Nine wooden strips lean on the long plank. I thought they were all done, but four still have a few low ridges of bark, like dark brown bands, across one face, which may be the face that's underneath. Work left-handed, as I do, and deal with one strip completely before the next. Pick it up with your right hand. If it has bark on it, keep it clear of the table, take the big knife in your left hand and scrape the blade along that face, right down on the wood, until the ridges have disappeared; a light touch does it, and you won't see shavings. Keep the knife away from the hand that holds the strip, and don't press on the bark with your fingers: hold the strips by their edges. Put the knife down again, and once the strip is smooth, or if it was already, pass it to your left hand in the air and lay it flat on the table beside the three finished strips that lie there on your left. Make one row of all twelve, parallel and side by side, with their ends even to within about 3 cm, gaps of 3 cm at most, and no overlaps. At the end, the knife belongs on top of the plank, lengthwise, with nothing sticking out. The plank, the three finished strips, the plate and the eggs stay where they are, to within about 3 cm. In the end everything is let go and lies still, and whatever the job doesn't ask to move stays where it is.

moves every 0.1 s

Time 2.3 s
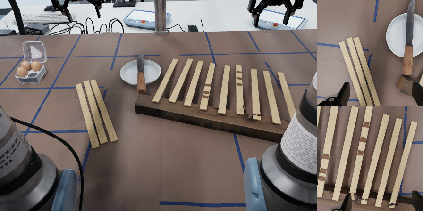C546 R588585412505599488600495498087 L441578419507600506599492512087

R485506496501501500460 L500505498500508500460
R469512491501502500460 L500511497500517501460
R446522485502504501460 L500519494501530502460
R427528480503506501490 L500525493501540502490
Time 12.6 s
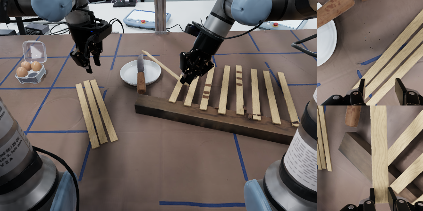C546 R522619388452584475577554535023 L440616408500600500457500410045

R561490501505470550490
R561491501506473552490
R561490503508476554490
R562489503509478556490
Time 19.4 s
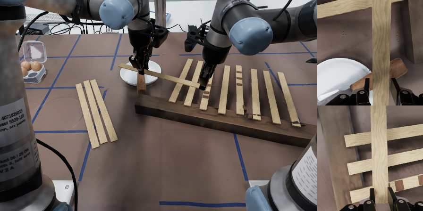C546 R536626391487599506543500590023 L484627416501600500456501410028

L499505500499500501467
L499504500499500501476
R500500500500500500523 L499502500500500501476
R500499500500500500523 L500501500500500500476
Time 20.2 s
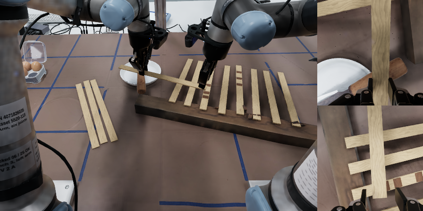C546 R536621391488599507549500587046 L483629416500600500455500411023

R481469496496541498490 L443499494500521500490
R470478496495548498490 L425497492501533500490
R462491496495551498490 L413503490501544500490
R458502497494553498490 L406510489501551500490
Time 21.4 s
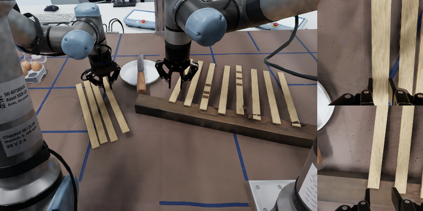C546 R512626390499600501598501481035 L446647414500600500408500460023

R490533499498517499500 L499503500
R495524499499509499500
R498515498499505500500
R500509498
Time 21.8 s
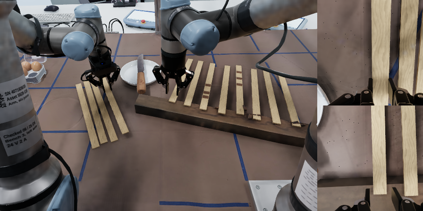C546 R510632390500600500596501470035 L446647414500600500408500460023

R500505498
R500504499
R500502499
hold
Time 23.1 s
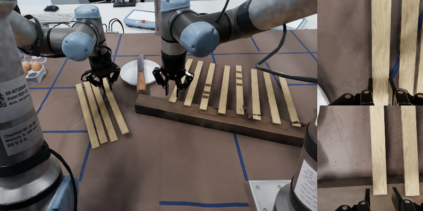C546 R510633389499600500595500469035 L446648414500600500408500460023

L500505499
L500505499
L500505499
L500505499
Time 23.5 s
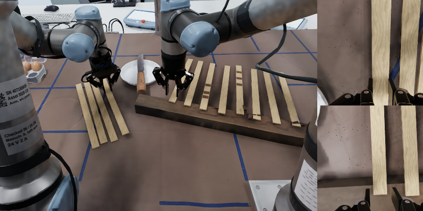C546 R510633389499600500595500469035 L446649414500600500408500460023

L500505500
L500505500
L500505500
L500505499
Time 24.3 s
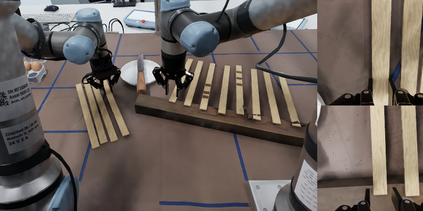C546 R510633390499600500595501469035 L446650414500600500408500460023

L500506500
L500506500
L500506499
L500500500
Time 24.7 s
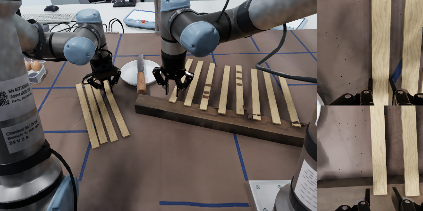C546 R510633390499600500595501469035 L446651414500600500408500460023

hold
L500499499
L500498499
L500497499
L500496501
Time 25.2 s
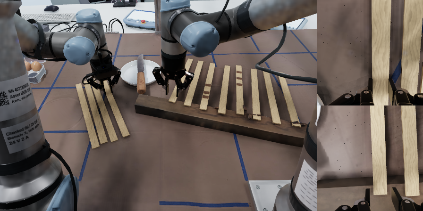C546 R510633390499600500595501469035 L446651414500600500408500460023

L500497501
L500497501
L500498501
hold
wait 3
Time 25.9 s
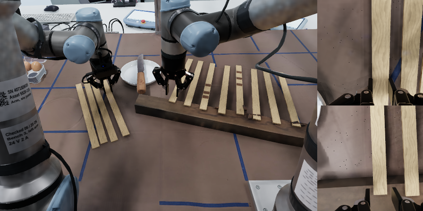C546 R510633390499600500595501469035 L446650414500600500408500460023

hold
hold
R501506500 L500498500500500500514
R501512500500499500500 L500496500500500500507
R501517500 L500496500500500500507
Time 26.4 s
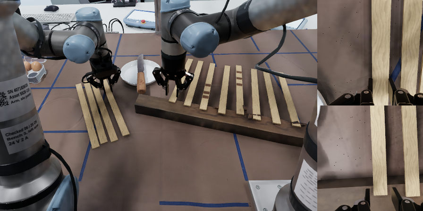C546 R510634390499600500595501469035 L446650414500600500408500460024

R501519500 L500496500500500500507
R501516500 L500495500500500500505
R501513500 L500494500
R501509500 L500492500500498500500
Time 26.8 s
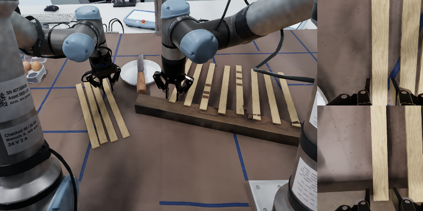C546 R510638390499600500595501470035 L446648414500600500408500460030

R501506500 L500491500500497500500
R501503500500500500464 L500488500500494500500
R500501500500500500464 L500486499500492500500
R500499500500500500464 L500484499500490500515
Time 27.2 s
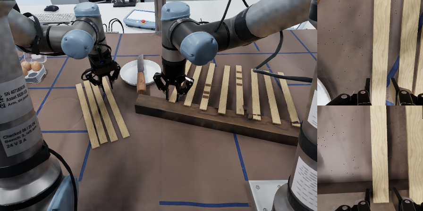C546 R510639390499600500595501470030 L446646414500600500410500457030

R500498500 L500482499500488500515
R501482500500500500475 L500479499500487500515
R502467500500500500477 L499477499500485500515
R508456501498488505477 L499475499500484500500
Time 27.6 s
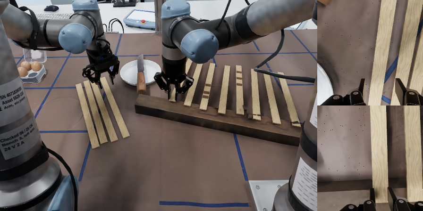C546 R511636389499600500596500470023 L446641414500600500415500448045

R513449501496477511477 L498473498500483500500
R522452501494468519490 L498473497500483500500
R529456500493462525490 L497472497500483500500
R535464500493461530490 L497473496500483500500
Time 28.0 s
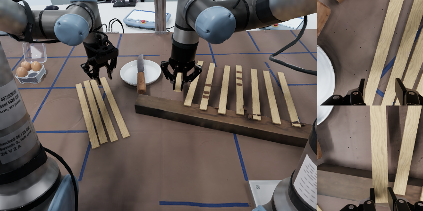C546 R515625389487599493599512493023 L445634413500600500423500436045

R540471499494461533490 L496473495500483500500
R542477499496462536490 L496473494500482500500
R543482500497463539490 L495473494500482500500
R544485500499465541490 L495473493500482500500
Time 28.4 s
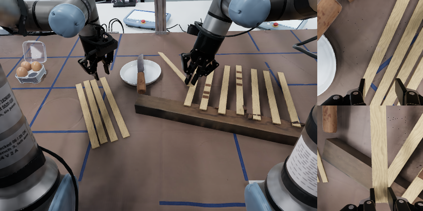C546 R525620389463591481589540523023 L444628412500600500433500426045

R544488500501467543490 L494474493500482500500
R544490501503470544490 L493475492500483500500
R544490501504472546490 L493477492500484500500
R544491502506475547490 L493479492500486500500
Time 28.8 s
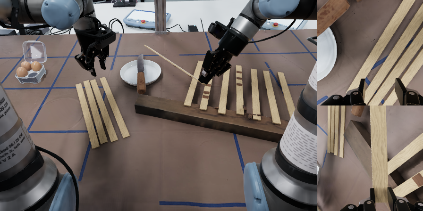C546 R536618388440574469560567544023 L443622410500600500444500417045

R544491502507477548490 L494481492500487500500
R543491502508480549490 L494484493500489500500
R543491502509482550490 L495486493500490500500
R543491502510486551490 L496489494500491500500
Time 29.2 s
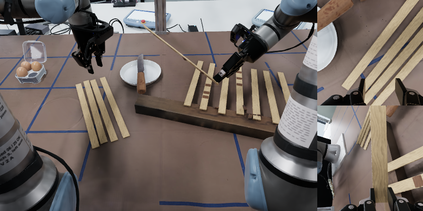C546 R546617388422548460520580557023 L441618409500600500452500412045

R543491502510488552490 L496491495500493500500
R543491502511491552490 L497494497500495500500
R543491503511494551490 L498497498500497500500
R537492502509497545490 L499499499
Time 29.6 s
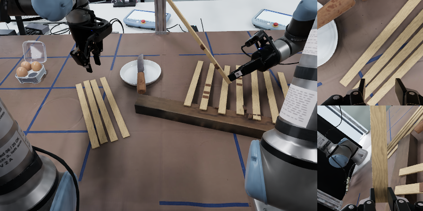C546 R556615387412516455481574565023 L441616408500600500456500410045

R532493502508499538490
R522494502505500526490
R514496502504500517490
R508497502502500509490
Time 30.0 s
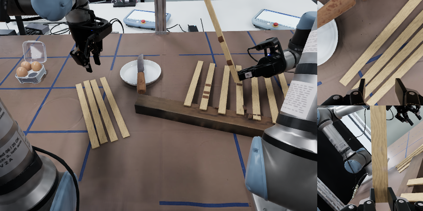C546 R562614388411497455463563569023 L440616408500600500457500410045

R504498501501500505490
R502498501
hold
hold
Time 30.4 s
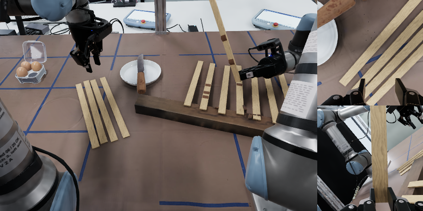C546 R563614388411494455461561569023 L440616408500600500457500410045

hold
hold
hold
hold
L506499504500491500500
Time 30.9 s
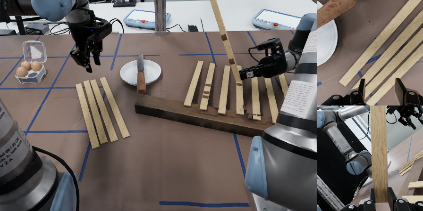C546 R563614388411494455461561569023 L440616408500600500457500410045

L512499508500483500500
L521498514500469500500
L529497519500459500500
L534497522500451500500
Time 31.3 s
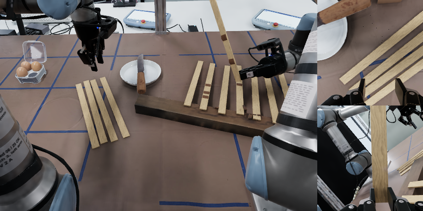C546 R563614388411494455461561569023 L445616410500600500477500403045

L537497524500447500500
L539498525500444500500
L540498526500443500500
L540499526499442500500
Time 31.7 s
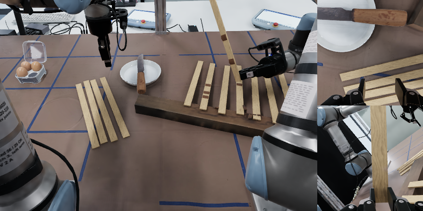C546 R563614388411494455461561569023 L454615416500600500522500403045

L540499526499442500500
L540501526499442500500
L540503526499443500500
L540506526500443500500
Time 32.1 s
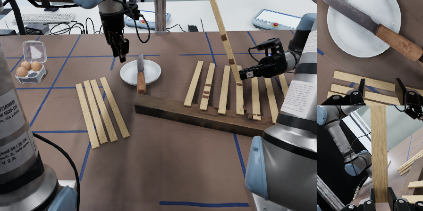C546 R563614388411494455461561569023 L464615422500600499565499424045

L540508525500443501500
L538513524500442501500
L537518523499442500500
L531525520499443500500
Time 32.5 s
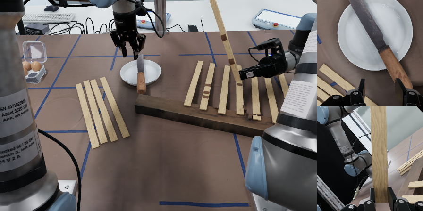C546 R563614388411494455461561569023 L473618427500600499593500463045

L527530518499443500500
L519536513500456500500
L513540509500468500500
L508532505500480500500
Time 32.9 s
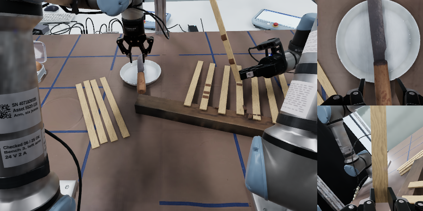C546 R563614388411494455461561569023 L478626431500600498600500501045

L504523502500489500500
L503514500500494500500
L502507500
L501503500
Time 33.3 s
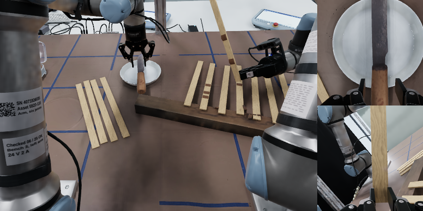C546 R563614388411494455461561569023 L479631431500600499600500508045

hold
hold
hold
hold
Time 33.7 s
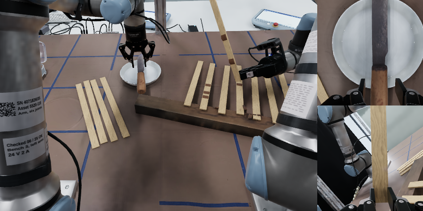C546 R563614388411494455461561569023 L479631431500600499600500509045

L501515500
L501530499498500500500
L501539499
L501544499
L501534500
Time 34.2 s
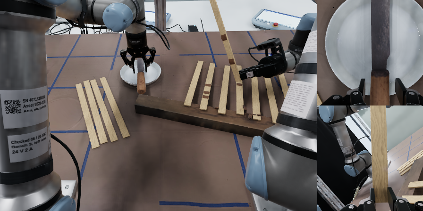C546 R563614388411494455461561569023 L479639431500600497600500509045

L501523500
L500512500500500500460
L500505500500501500460
L500501500500501500460
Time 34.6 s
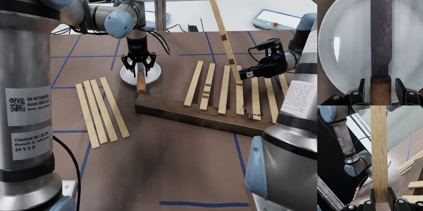C546 R563614388411494455461561569023 L479643431500600497600500509039

hold
L500499500500500500467
L500499500500500500470
L500482499500500500470
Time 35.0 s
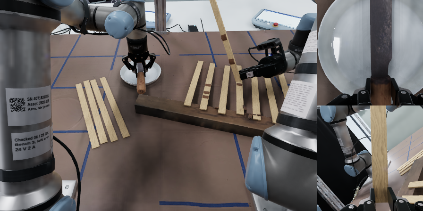C546 R563614388411494455461561569023 L479644431500600497600500508030

L501465499500499499470
L512442491498495493490
L523423484496490487490
L540422470494486481490
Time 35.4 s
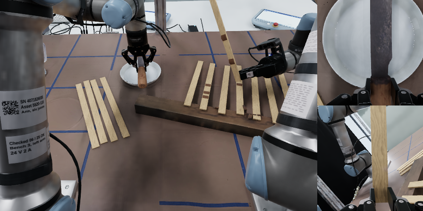C546 R563614388411494455461561569023 L482633428505600495599496511030

L554425459493483477490
L567438448492481475490
L576449441492480475490
L583458435491480474490
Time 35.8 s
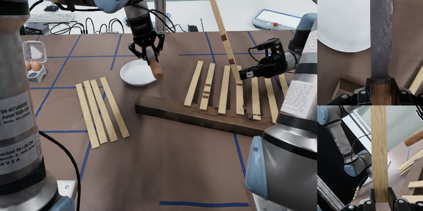C546 R563614388411494455461561569023 L496618417525596490594478527030

L586464433491480474490
L587467432491481474490
L587468432491481474490
L587469432491481474490
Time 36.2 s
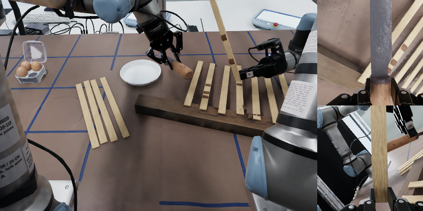C546 R563614388411494455461561569023 L517611400547588489581462544030

L587469431491481474490
L587469432491481474490
L588469433491481474490
L591469439491481474490
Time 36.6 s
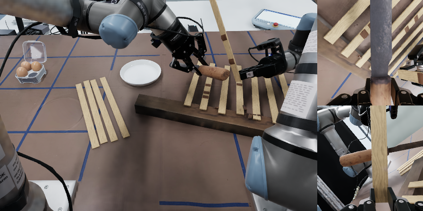C546 R563614388411494455461561569023 L537604384566575492563451560030

L593470446491481474490
L583475465493485479490
L572482481494490485490
L550488492496494490490
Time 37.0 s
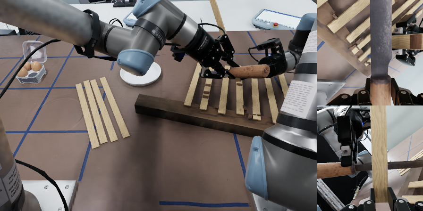C546 R563614388411494455461561569023 L557598374579562497546446571030

L532491498498497495490
L518494500499498497490
L509496501
L504497501
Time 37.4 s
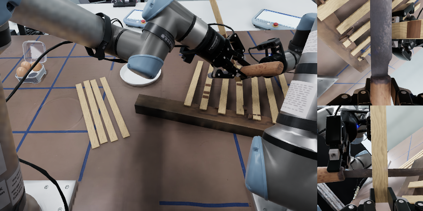C546 R563614388411494455461561569023 L563597373581559497542445572030

L502498501
L501498501
hold
hold
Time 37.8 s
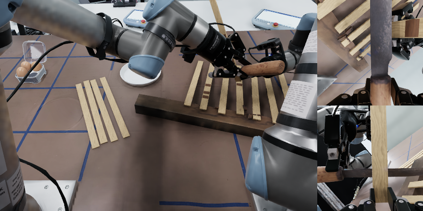C546 R563614388411494455461561569023 L564597373581559498542445572030

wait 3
L504501502
L508501504
L511502505
L513503505
L509498507
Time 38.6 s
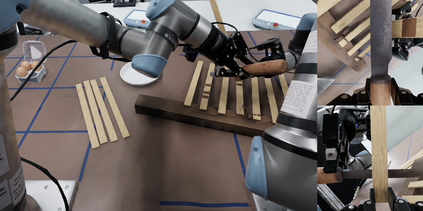C546 R563614388411494455461561569023 L566597374581559498542445572030

L505493509
L500484514
L496478517
L493471522
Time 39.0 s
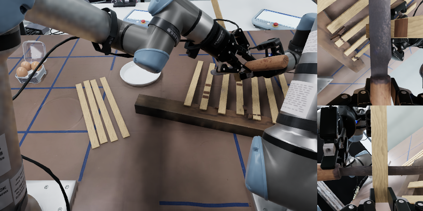C546 R563614388411494455461561569023 L566594377581559497542446573030

L491466524
L491464525
L490463525
L490463525
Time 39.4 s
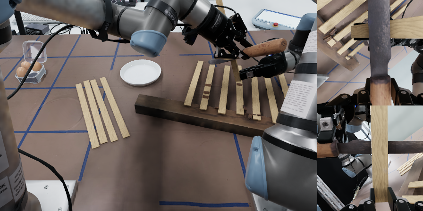C546 R563614388411494455461561569023 L565586383581559498542446573030

L490463525
L490464525
L490464525
L491464525
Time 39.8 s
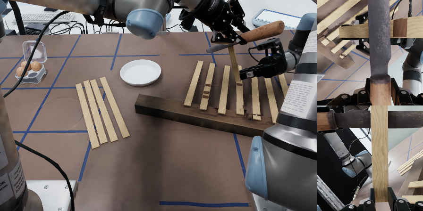C546 R563614388411494455461561569023 L562578389581559498542445573030

L491463524
L486464521
L481465518
L462475505502501502490
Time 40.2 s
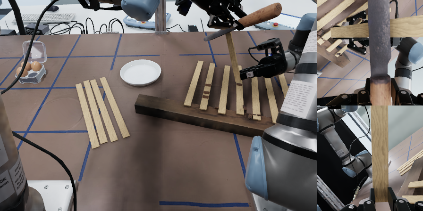C546 R563614388411494455461561569023 L559570394581559498542445572030

L445484493502503504490
L429504495504507510490
L418524499505512515490
L415541512507515520490
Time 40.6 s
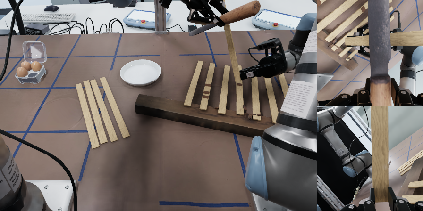C546 R563614388411494455461561569023 L544569395576565496549446568030

L416554523508518523490
L418561532508519525490
L420564538508520525490
L421567541508520526490
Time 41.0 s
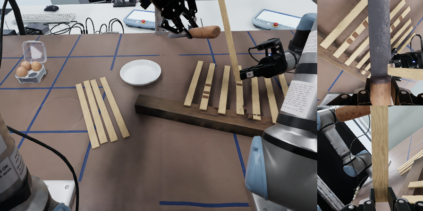C546 R563614388411494455461561569023 L525583402561579491569453555030

L421568543508520526490
L422569544508520526490
L422569545508520526490
L422569545508520526490
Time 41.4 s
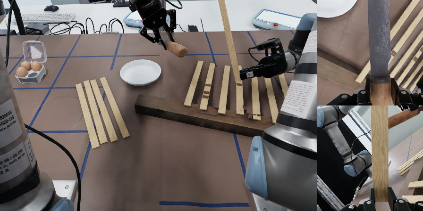C546 R563614388411494455461561569023 L507600414541591490585466539030

L422569545508520526490
L425573543508520526490
L429577541508520526490
L441584535508519525490
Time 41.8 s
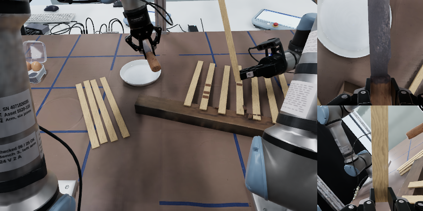C546 R563614388411494455461561569023 L489617425519598492596483522030

L452590528508518524490
L468583518506513518490
L481573510504509512490
L490551505502505507516
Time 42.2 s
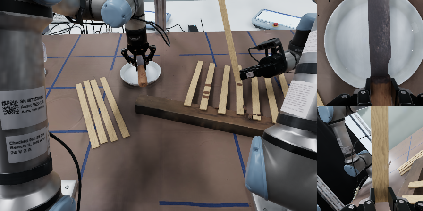C546 R563614388411494455461561569023 L480636431502600497599498510030

L495533502501503503516
L498519500500501501516
L499510499500501501516
L499490499499500500514
